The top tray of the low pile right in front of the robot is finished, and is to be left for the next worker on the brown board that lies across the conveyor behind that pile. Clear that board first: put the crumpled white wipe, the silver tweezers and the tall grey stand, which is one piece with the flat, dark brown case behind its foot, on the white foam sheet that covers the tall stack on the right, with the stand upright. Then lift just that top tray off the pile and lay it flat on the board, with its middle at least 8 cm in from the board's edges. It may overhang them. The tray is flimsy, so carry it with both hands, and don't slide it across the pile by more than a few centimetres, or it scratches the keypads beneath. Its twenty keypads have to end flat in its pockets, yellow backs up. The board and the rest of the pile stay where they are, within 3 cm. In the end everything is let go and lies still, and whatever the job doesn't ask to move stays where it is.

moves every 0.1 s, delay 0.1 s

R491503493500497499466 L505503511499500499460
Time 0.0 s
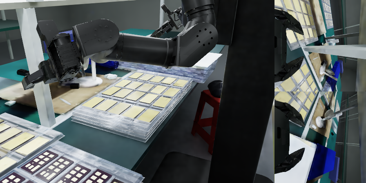C523 R517575639419558505507500600095e605532557 L424576440447558562576500565095e542534422

R482507486501495498466 L511506522499500499460
R466512475501490496470e504496516 L520509542498500498460e523497503
R457514469501487495483e502495524 L526513551497499497460e528495501
R454518463502485493495 L533515561497501496476
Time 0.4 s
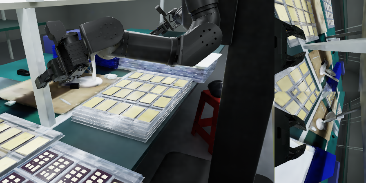C523 R508579632421561499498499600064e604532560 L428579451446560559574501567054e547534424

R451518463502485493500 L533516562497500496486
R447515463502485494500 L527517565498500497495e514498509
R447514465502485495500e472498529 L522520566498500497500e504500505
R445512465502485495500e466497530 L512528562496501495500
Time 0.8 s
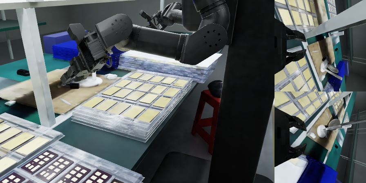C523 R489587617429569485477498597061e597532569 L438586474447566554572501569036e554534429

R447512467502485494500 L500531562497501495500
R445507469502486495500 L483532555497500496500
R447505472502487495500 L475535548497500496500e453510518
R452503476502488496500 L471531538497499498500e451507512
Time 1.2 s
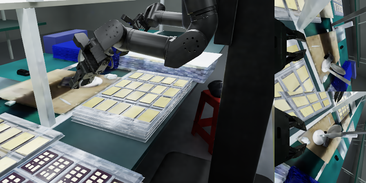C523 R469593603440575474458498591061e581531577 L436600495452572550572499570036e545537438

R456501478501490497500 L473528530497500498500
R463500482501492497500 L478523525498500498500
R468499484501493498500 L480519522498500498500
R476499488501495499500 L486514517e472498502
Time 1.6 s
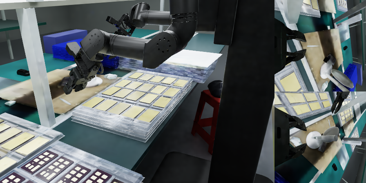C523 R454595595448579468447500585061e565527581 L426612506454576546571500571036e529539443

R483500491500496499500e481490507 L489509513e476497495
R490499495e490493507 L494505504
R497499502 L499501503
R499499502
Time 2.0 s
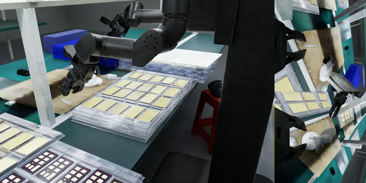C523 R449595592450579465443500582061e558525582 L423615510455576546571500571036e522538444

hold
hold
R492506496 L497507504499499500500
R485513491 L494513507
R477517483 L494519510500499499500
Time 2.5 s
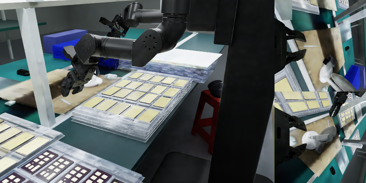C523 R447597592450580466443500582061e555524581 L422617511454577545570500571036e521538445

R473518481 L493523509e480496502
R475516482 L495522507e480496497
R477513485 L495519502
R483509489e477485499 L497513503
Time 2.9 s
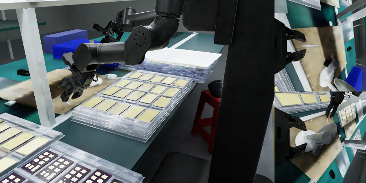C523 R438605586450580466443500582061e545521578 L420625514454577545570500572036e514537446

R488504491e484488502 L499510502
R495503499 L499505502e490497492
R497502501 L500503501e489497489
R498500498500500500460 L501503498499501501463
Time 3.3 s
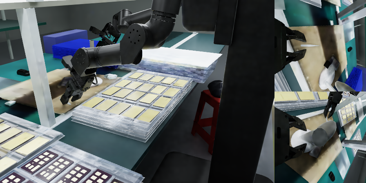C523 R434607583450580466443500582061e539517578 L419628515454576545569499572036e511536446

R498498497500500500460 L502503499500500500463
R499499497500500500460 L503504498499500499473
R500501498500500500466 L504505497499500499491
R501502498500500500477 L504505497499500499490
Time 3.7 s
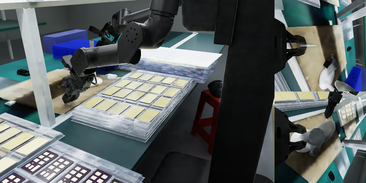C523 R434606583450580466443500582024e538516577 L418627516453576546570500572010e510535445

R501502498500500500478 L504505497499500499490
R501502498500500500478 L504505497
R501502499 L504505497
R501502499 L503505497
R501502499 L503505497
R501502499 L504505497
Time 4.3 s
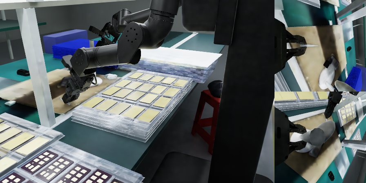C523 R434606583450579466443499582024e539517577 L418627516453576546570500572010e510535445

R501502499 L504505497
R501502499 L504505497
R501502499 L504505497
R501502499 L504505497
R503492498 L505497496
R505482497 L506489496
R504477497 L504479497
R500474499 L500471500
R498483500e507499510 L499473500e498498482
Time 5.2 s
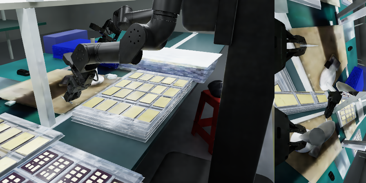C523 R436602582451581466443501582024e544520579 L421623514455578544570500572010e512536442

R497491501e502496509 L500478501e496497482
R497495502 L499487500
R494492502 L499493504
R493491500 L499497502
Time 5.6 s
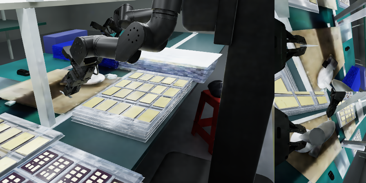C523 R437600582451581466443501582024e546520581 L421617513454577544569500572010e512535437

R494492500 L499497502
R496494500 L499497502
R497496500 L499497503
R499498501 L499498502
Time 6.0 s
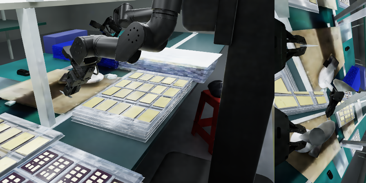C523 R436599582450580466443500582024e546520581 L421617513454577544570500572010e512535437

L499498502
L500498501
L500499501
hold
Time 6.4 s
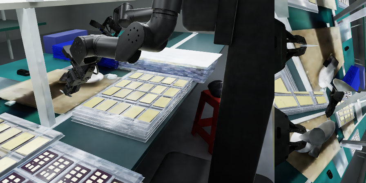C523 R436598582450580466443500582024e546520581 L421616514454577545570500572010e512535437

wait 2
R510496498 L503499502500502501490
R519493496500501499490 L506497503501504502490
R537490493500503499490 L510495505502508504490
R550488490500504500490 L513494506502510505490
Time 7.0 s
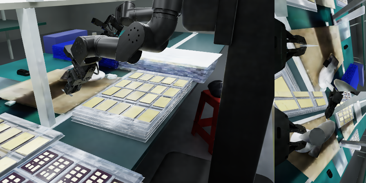C523 R440595581450580467444500583024e553522582 L422615515454575548573501569010e512535435

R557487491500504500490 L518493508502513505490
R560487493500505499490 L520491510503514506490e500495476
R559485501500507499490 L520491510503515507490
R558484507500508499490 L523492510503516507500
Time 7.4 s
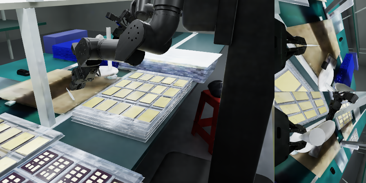C523 R464586578447579470451500587024e578527583 L429611520459568561585505552000e513533426

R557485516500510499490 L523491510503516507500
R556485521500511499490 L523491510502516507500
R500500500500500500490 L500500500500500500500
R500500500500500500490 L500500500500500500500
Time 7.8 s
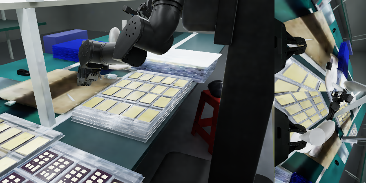C523 R479581584444580476461500592024e594527582 L436608523464563569592510538000e513532420

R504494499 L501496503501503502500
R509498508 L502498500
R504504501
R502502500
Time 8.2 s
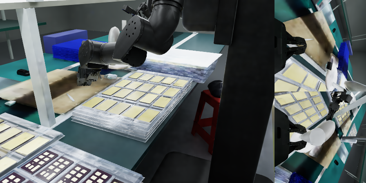C523 R479579584443579476461500592024e594527582 L436608523465563569592511537000e513532421

R502502500
R502502500
R501502500
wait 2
R509499505500502500490 L494505501499497498536
R518497511500505499490 L489510501497495496536
R532493521500509499490 L480514503496492494529
R542490527501511499490 L474516503495490492512
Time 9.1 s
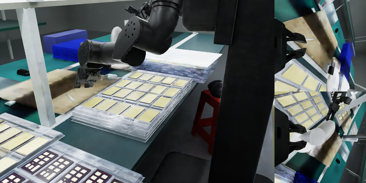C523 R484579587443579479465501594024e598527581 L434612523465567566591508541027e511532424

R546493535501512499490 L472517504495489492500
R545495538500513499490 L471516505496489493500
R542497543500514499490 L478517505497492494500
R538498545500514499490 L483517505498495496500
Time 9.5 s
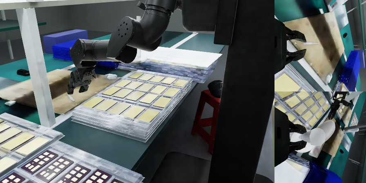C523 R501575601441580489482500598024e611524577 L426620524465575556585501552035e505533436

R535500548500515500490 L489517504499497498500
R533500550499515500490 L494516505
R533501550499515500490 L497512504
R532500551500515500490 L498508503
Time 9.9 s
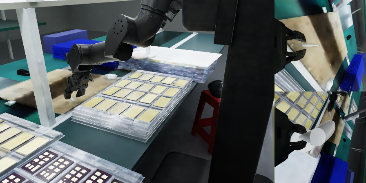C523 R514575621441580501502500600024e616523573 L422627525465577553583500556035e501532444

R532501551500515500490 L498503502e493497500
R531500551500514500490 L499502502e493497498
R529498551500514501490 L498502499499500501465
R529497551500514501490 L499501499499500500465
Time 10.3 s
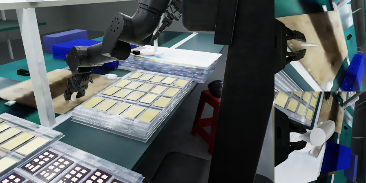C523 R527576641443581513522500598024e616523573 L421628526464576554583500556030e500531445

R526499546500513501490 L501502498499500500474
R523500542501511500490 L502503497499500500490
R516507532501507500490 L502503497500500500490
R511514525501504501490 L502503498500500499490e495498496
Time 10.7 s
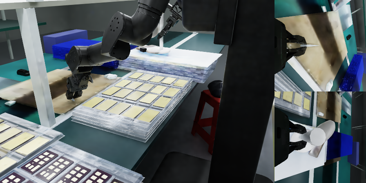C523 R537577658445581522538500593024e614523575 L421627527464576554583500556010e499531445

R506515514 L502503498e494497496
R504511508 L501503498
R501507504 L501503498
R501506502 L502503498
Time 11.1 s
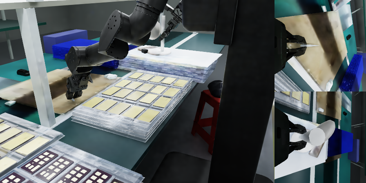C523 R540581663445580524539500592024e613524576 L421627527464576554583499555010e498530444

R501504501499501499528 L502503498
R501503500499501499528 L502503498
R501503500500501500524 L502503498
R502503499500500500511 L502503498
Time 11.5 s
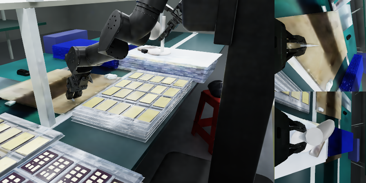C523 R539581664445580524540500592047e612524576 L421627527464576554583499555010e498530444

R502504498 L502503498
R502503499 L502503498
R501502499 L502503498
L502503498
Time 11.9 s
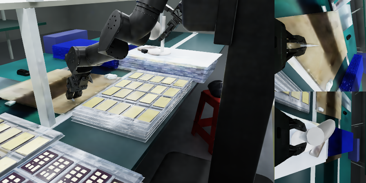C523 R540582664445580524540500592050e613524576 L421627527464576554583499555010e498530443

L502503498
L502503498
L502503498
L502503498
L502503498
L502503498
L502503498
L502503498
R508490497 L504491497
R515479494 L505479496
R523465486500499500500 L512462504503507504490
R527457477501497501500 L519451511506513508490
R510475459503489502500 L531463514507520510490
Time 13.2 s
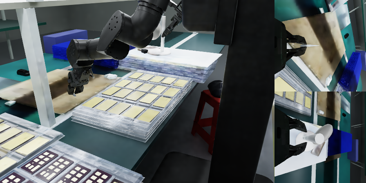C523 R546572659444580522538501592050e618522572 L425618526466575557586501551010e500530435

R492500444504483504500 L537474517508524512490
R481516434503480505500 L542480518507526512490
R480520434502480504500 L544480519507526512490
R478521436502480504500 L548479522504526512490
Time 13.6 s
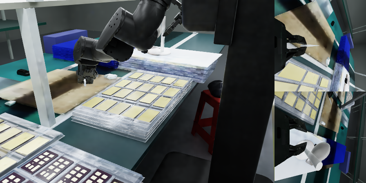C523 R540571635434574511511495599050e628519558 L442606533478562575598516515010e501528422

R477520437503480504500e519485482 L554481523500526512490
R475520438503479505500e519483493 L556481528497524511490
R474520437503477504500 L553481528495521510490e499501504
R471519440504476504486 L548482526495517508490e501503507
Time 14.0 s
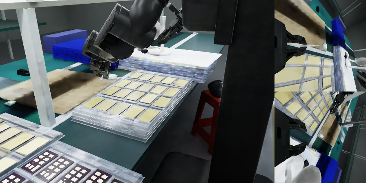C523 R530577613428569496485489598050e633516553 L461602540493564576595529485010e500526419

R466517442504474506486 L543484524496514507490
R462515447504472506489e490504531 L536487520497512506490
R458513452505471506500e480509538 L530487519498510505490
R455511456507471507500 L522490514498508504490
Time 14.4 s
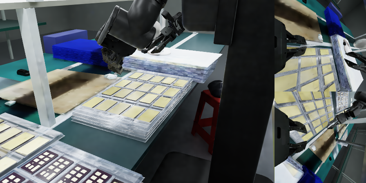C523 R514585587429564470446479582037e629518562 L478599548501571571586536464010e500527422

R453510457506471508500 L517490512499506503490
R456508461505473507500 L507492508500503502490
R458507466506475507500 L503494506
R462508471505481506500 L500495504
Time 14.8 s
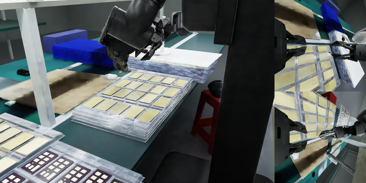C523 R500589571438560450424469557037e617523573 L482598550502572569583537459010e499528424

R465510475503486504500 L500495504
R471512479502492502500 L500495504
R475514481501497502500 L500495504
R483510486 L500496503
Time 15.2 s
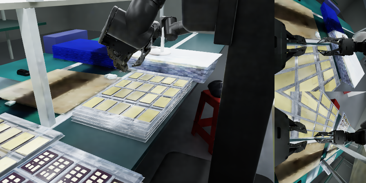C523 R489595561444560443417463542037e603528577 L482597550502572569583537459010e499528425

R489507490 L500498502
R492503496
R495501498
R497499500500500500464
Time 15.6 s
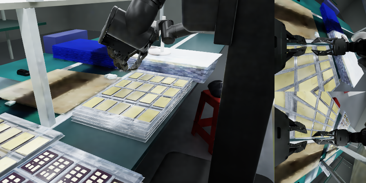C523 R485598557444560443417463542037e599530575 L482597551503572570583537459010e499528425

R497499500500500500464
R498499501500500500473
R499499500500499500492
R500499499500499500492
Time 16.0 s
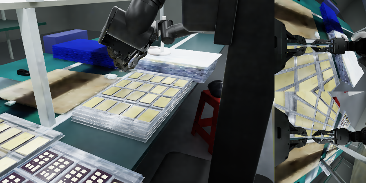C523 R485598557444560443417463542010e598530575 L482597551503572570583537458010e499528425

R500500499500500500492
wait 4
L499499500501500500520
L500499500501500500520
L500500499500500499517
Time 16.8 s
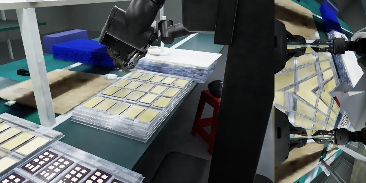C523 R485598557444560443417463542010e598530575 L481596551502571571583538459022e499528425

L502502498499500499508
R499499502 L501502499
R499499502
R499499502
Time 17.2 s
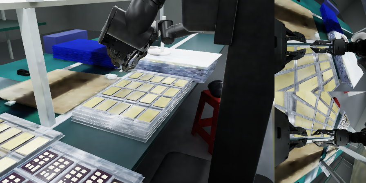C523 R485598557444560442417463542010e599530575 L482596551502571570583538459029e499527424

R499499502
R507497510499505499492 L501492491
R516495519497511498492 L500484482
R531495531495519497492 L498482467500492498525
R540494539494524496492 L499485456500484496525
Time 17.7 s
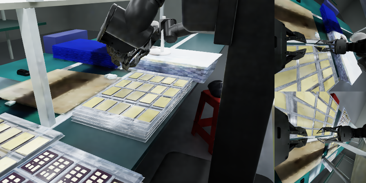C523 R489595564436558449424466556010e607528572 L481591544500571570585537463035e501526418

R548494543494526495492 L504496452499478493519
R549493543493527495492 L505504454499474492508
R551495543492528495492 L506508454499472491500
R552496542493528495492 L506509452499472491500
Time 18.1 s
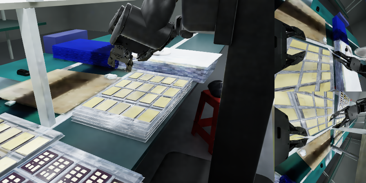C523 R504591581425558468446475580010e623522563 L481591528485572567595529490054e512524406

R554498541493528495492 L505509451499472491500e560497481
R554498540493527496492 L506510450499472491500e565495485
R555501538494526496492e525477477 L506512447500472491500
R556502538494526495492e523476483 L505513444500472492500
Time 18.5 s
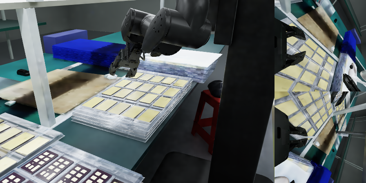C523 R524590599421560493481486597010e634515550 L482594509468575558594518529054e535522399

R559504535493524495492 L505515439500472492500
R558503535494524496492 L506517437501471492500
R556504534495524496492e513482489 L505518436500473493500
R552503533495523496492e514481496 L506520437500475493500
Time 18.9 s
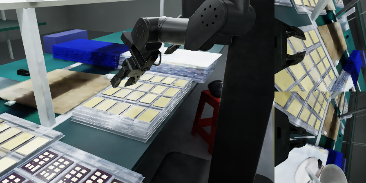C523 R546591614425565515516495599010e640509543 L483599487455578544577508564054e558515397

R546509528495517496492 L504517443500479494500
R538512526497513497492 L504516449500482495500
R527519520498508498492e502498512 L502512458500485497500
R515522515499504500492e502499519 L503511464499487497500
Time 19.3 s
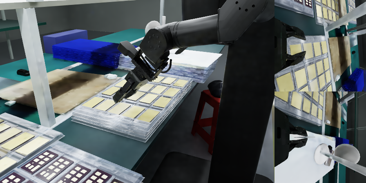C523 R564595627434569529540500592010e642505543 L485605465450581531554501584054e573508400

R508520507 L502508474499490498500
R505515504 L501505481500493498500e499494494
R500507503 L501503489500497499500e493495488
R500504502e504495512 L500502493
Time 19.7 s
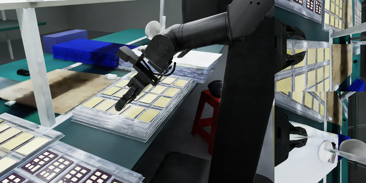C523 R567601629434569529540501591010e642505547 L486607458449582527546499589054e576506401

R499502501500500500522e504493511 L501502498
R502503498500499498522 L501501499
R501502498500499499519
R500501499500499500508
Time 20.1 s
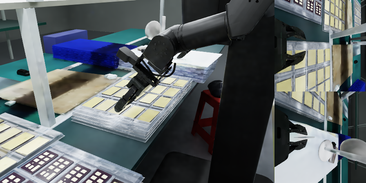C523 R567602629434569529541500591025e643504550 L485607457449582526546500589054e575505399

hold
hold
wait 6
R498487497
R497474494
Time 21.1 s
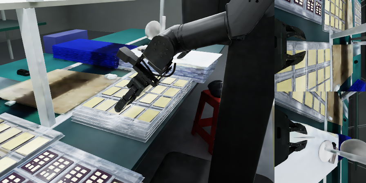C523 R566601629434570528540500592030e644503550 L486607457449582526546500589054e575505399

R482468487500500499540
R469470478500500499540
R449480472500498500532e502496507
R442496469499497499514e494509516
